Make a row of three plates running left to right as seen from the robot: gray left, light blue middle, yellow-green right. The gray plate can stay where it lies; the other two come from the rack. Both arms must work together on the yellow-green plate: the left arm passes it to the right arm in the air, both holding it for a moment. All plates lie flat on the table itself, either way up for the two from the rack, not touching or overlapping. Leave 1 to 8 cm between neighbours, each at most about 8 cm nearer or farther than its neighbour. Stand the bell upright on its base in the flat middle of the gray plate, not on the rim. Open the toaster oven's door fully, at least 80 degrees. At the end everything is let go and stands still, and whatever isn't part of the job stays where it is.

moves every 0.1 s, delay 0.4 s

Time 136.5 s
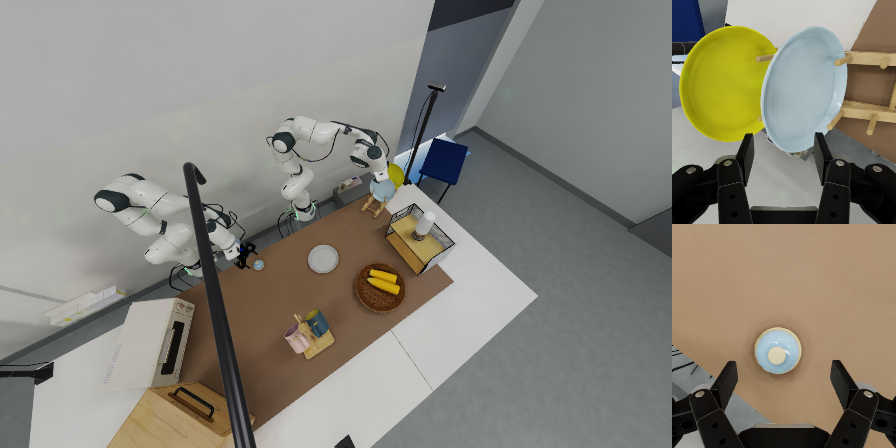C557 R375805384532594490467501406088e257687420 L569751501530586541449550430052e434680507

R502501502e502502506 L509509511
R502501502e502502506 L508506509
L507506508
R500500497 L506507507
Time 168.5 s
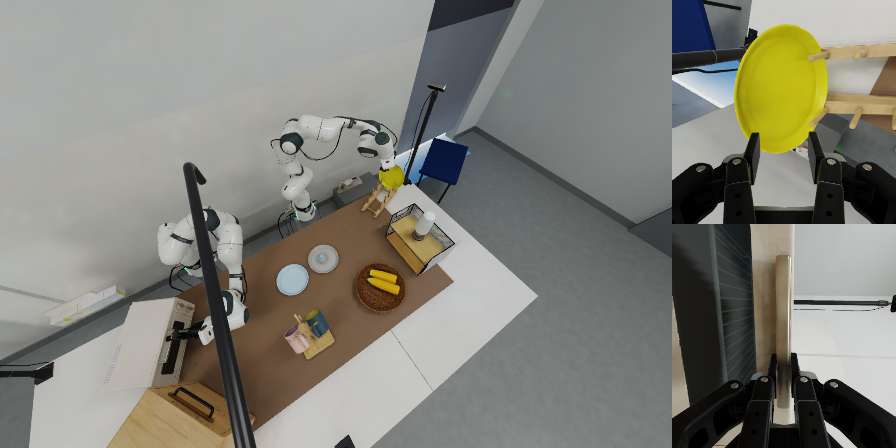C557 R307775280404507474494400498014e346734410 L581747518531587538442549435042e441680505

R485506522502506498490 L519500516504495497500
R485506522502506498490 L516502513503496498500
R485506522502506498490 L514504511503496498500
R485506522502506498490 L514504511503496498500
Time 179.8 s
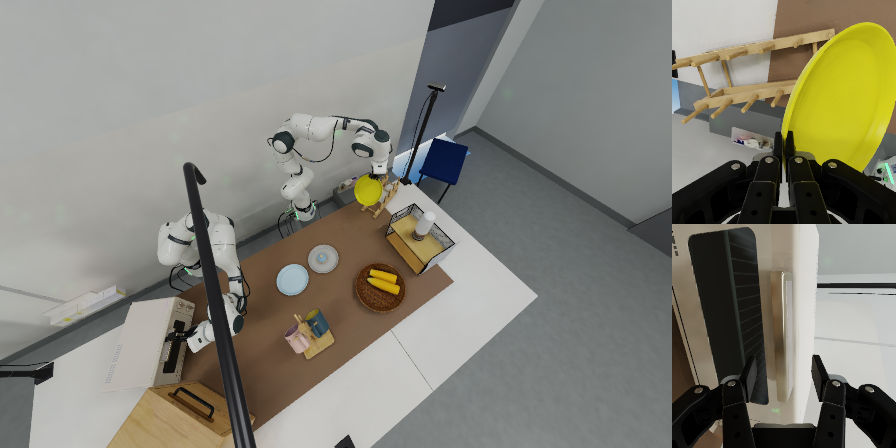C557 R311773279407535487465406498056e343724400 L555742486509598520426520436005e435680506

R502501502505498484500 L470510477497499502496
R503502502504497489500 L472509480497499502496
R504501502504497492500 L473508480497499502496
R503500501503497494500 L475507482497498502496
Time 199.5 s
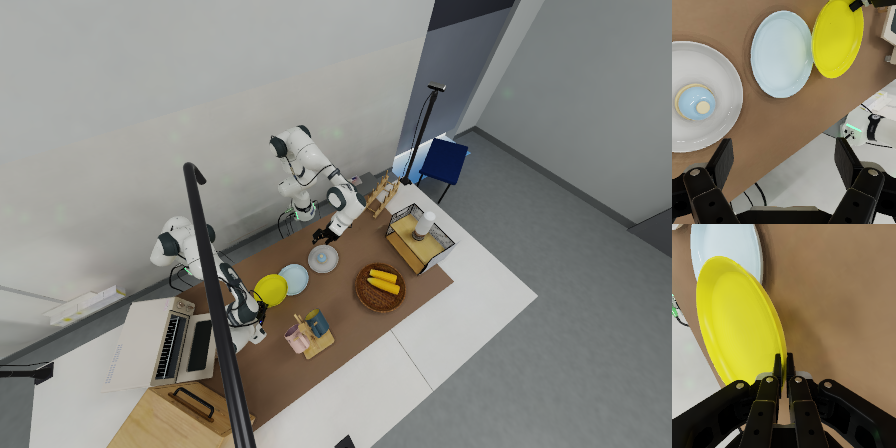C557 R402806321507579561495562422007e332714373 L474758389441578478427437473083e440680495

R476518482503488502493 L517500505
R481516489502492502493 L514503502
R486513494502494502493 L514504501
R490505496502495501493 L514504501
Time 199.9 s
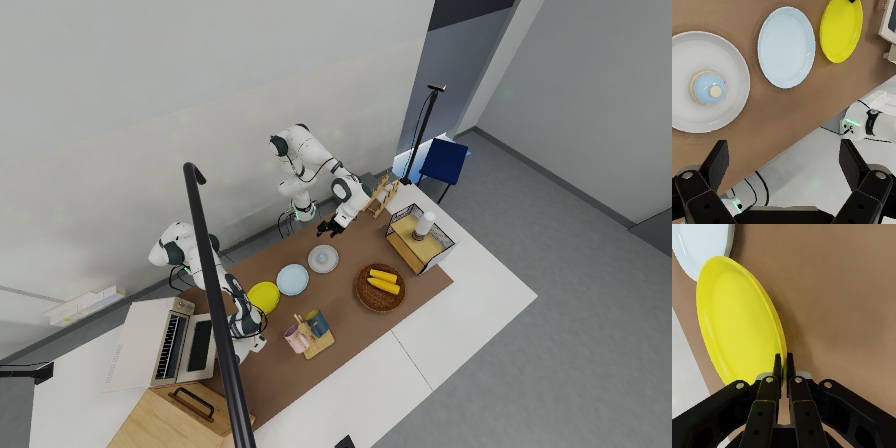C557 R393815312496578562511562423007e336723365 L479751395441578478427438472088e439680497

R492503496502496501493 L514504501
R492503496502497501493 L512504500
R492503496501497501493 L509504499
R491502497501497501514 L506503498
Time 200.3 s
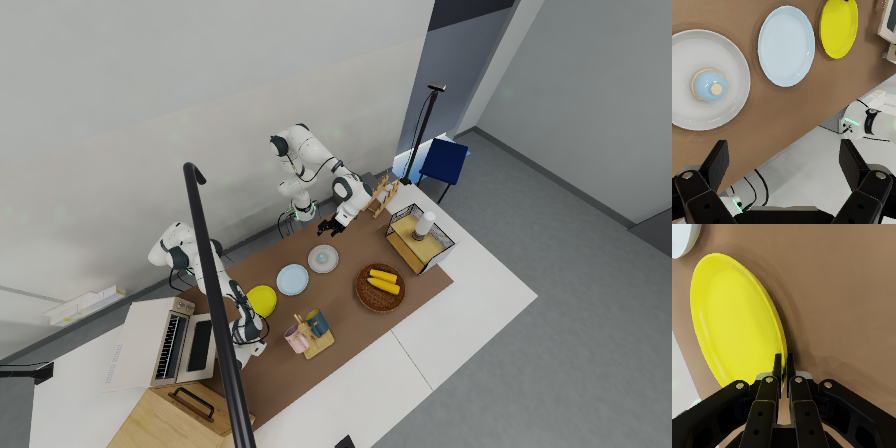C557 R390820310493577563513563424007e337728362 L480751396441578478427438472088e439680497

R491501498501497501500 L503502498
R491500499501497501515
R492501497500498501506
R492497491
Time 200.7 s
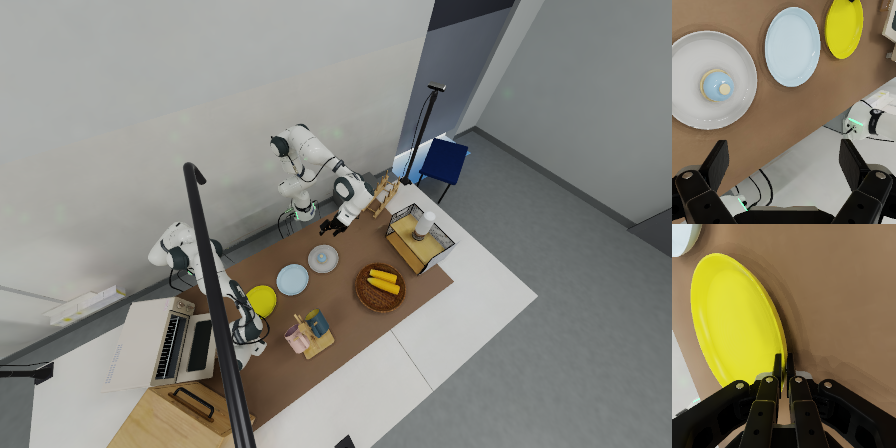C557 R390820310492577563514563424007e337728362 L483752396442579478426438472088e440680496

R493492487 L498499501
R494479482499498501510 L498499501
R495467479500498501510 L498499501
R495453482501498501536 L499500501
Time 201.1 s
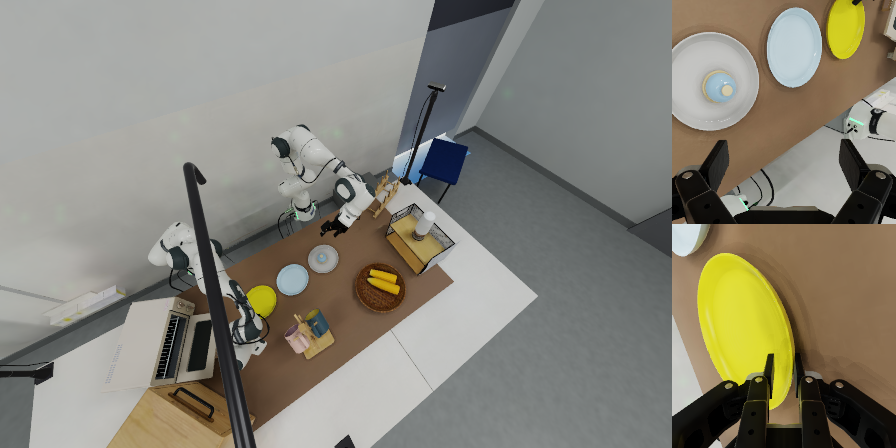C557 R390819311492576564514565425022e337728362 L483752396442579479426438472088e441680495

R494444486501498502527 L499500501
R493443490501499503526
R493450495501499504513
R493454498502500504525
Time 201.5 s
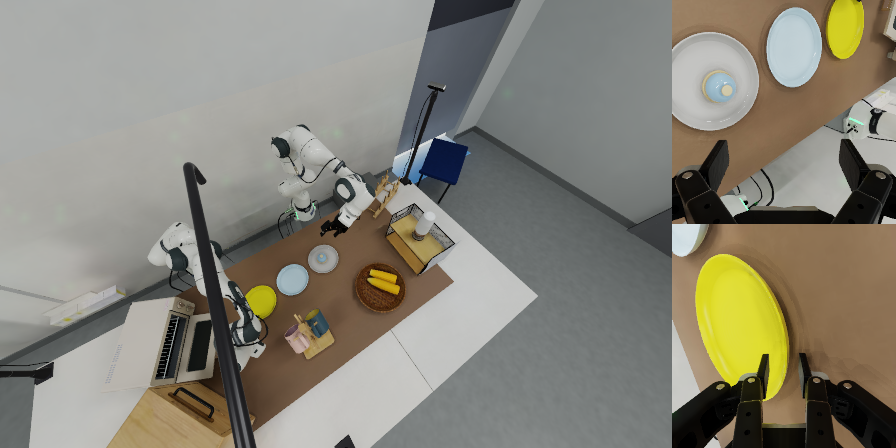C557 R390817307492577563515563424032e336728360 L483752396442579479426438472088e441680495

R492459499502500503524
R491462498502500503523
R491465498502500503510
R490467499502501503500
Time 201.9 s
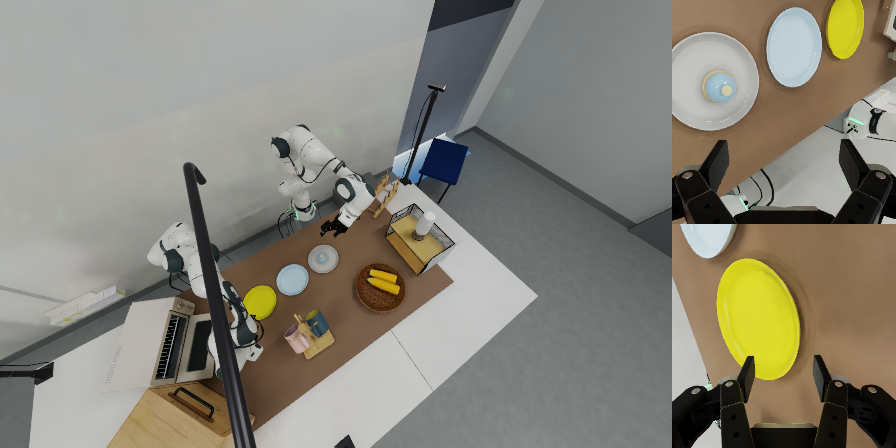C557 R391806304492578562517563424059e334728358 L483752396442579479426438472088e441680495

R491468499502501503500
R491469500502501503500e495497496
R491469500502501503500e495497496
R492473501501501503500
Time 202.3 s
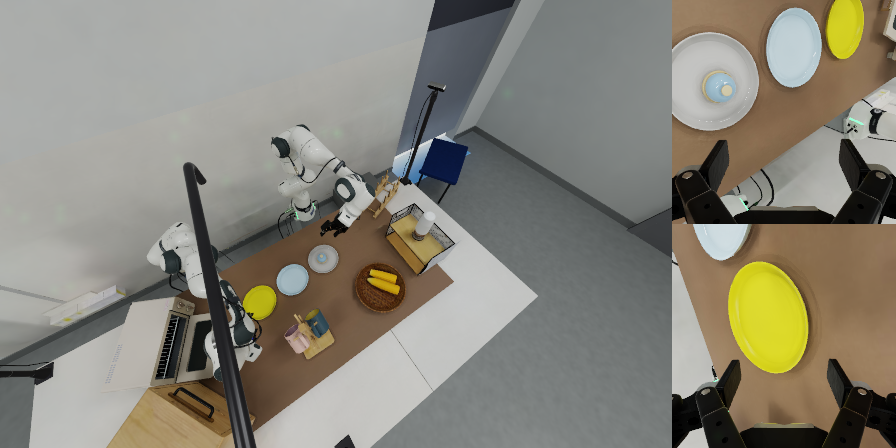C557 R391800303492578562517563424082e333727356 L483752396442579479426438472088e441680495

R494478501501501503500
R495480502502501502500
R495482503502501502500
R495483502502501502500
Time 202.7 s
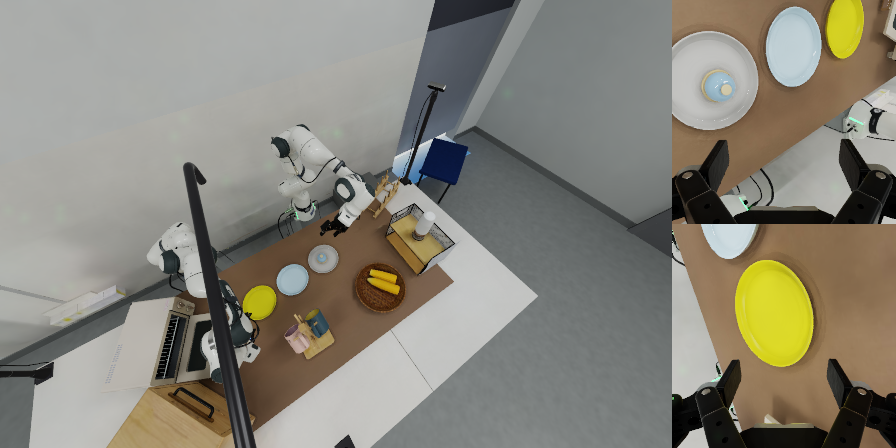C557 R390796302491578562517563424082e333727356 L483752396442579479426438472088e441680495

R495483502502501502500
R495484502502501502500
R495484502502501502500
R494484502502501502500
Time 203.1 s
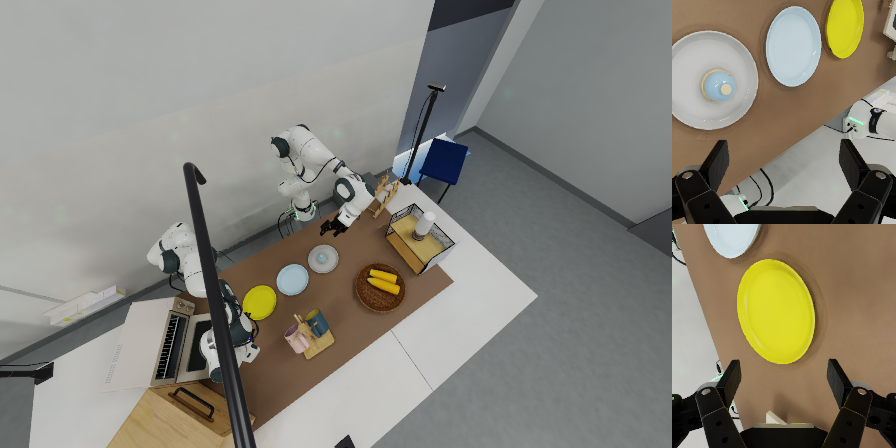C557 R390794302491578562517563424082e333727356 L483752396442579479426438472088e441680495

R496486501
R497490500
R499494500
R499497500
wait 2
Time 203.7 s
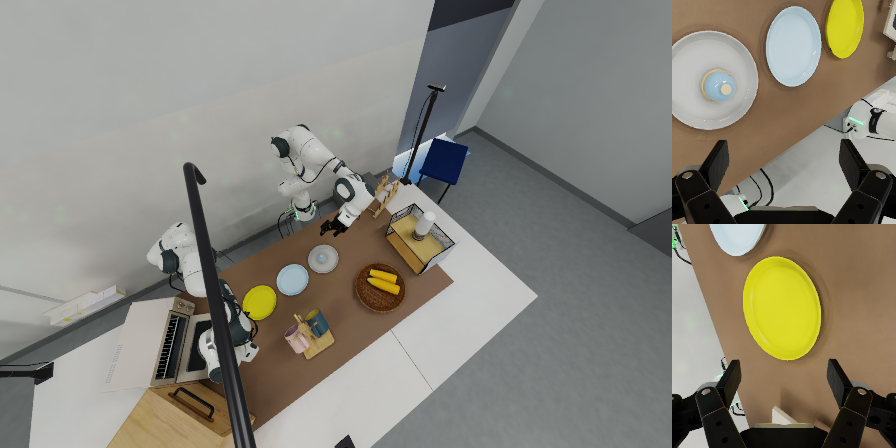C557 R389792303489577563516564424082e332727355 L483752396442579479426438472088e441680495

R501500502
R501500502
R501500502
hold
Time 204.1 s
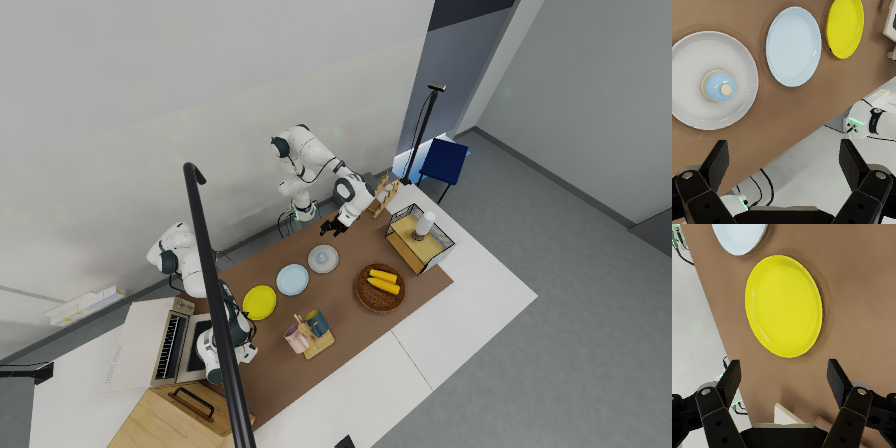C557 R389791303489577563515564425082e332727355 L483752396442579479426438472088e441680495

hold
hold
hold
hold
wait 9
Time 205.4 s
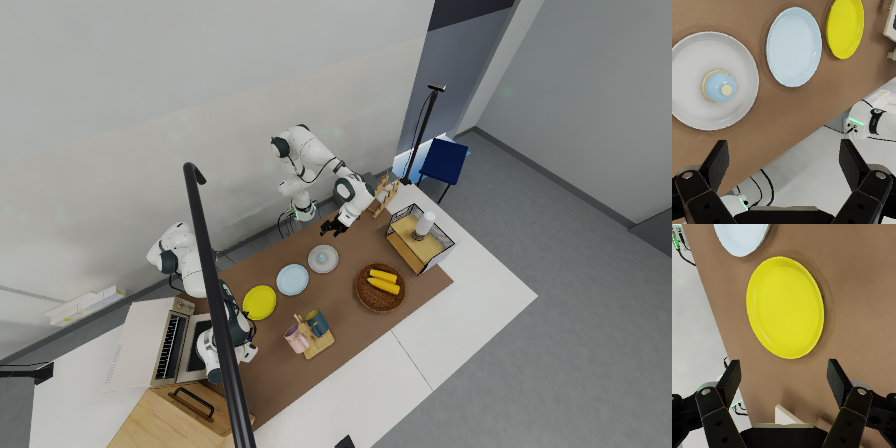C557 R389790303490577564515564425082e332726355 L483752396442579479426438472088e441680495

hold
hold
hold
hold
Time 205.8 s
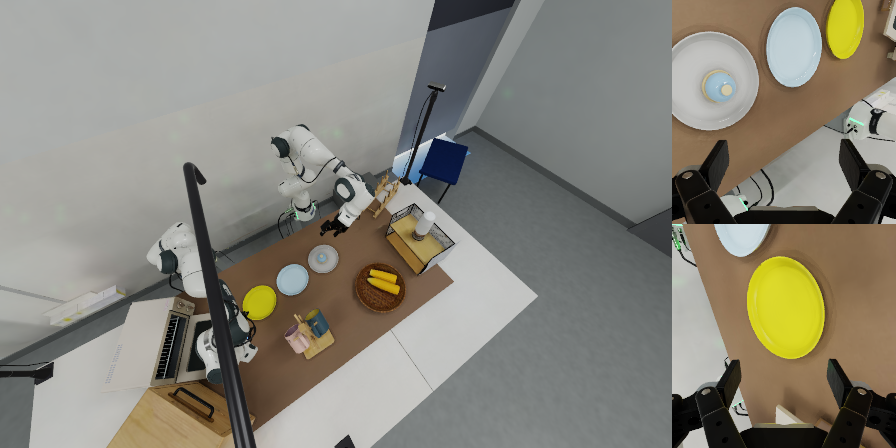C557 R389790303490576564515565425082e332726355 L483752396442579479426438472088e441680495

hold
hold
hold
hold
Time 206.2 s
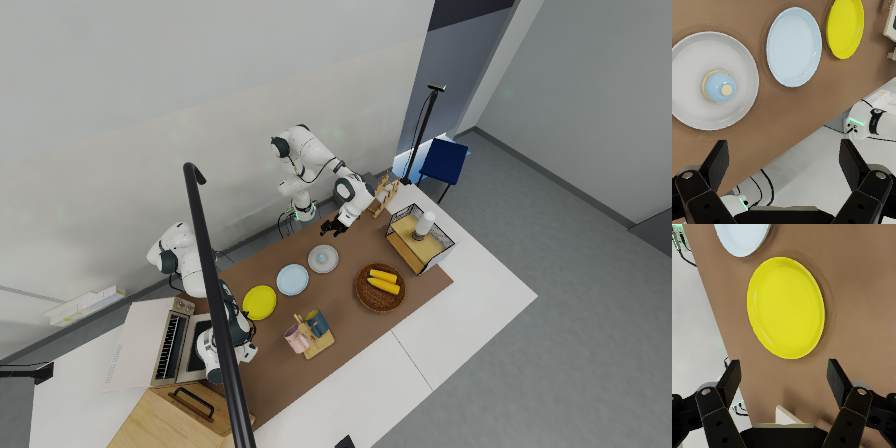C557 R389790303490576564515564425082e332726355 L483752396442579479426438472088e441680495

done
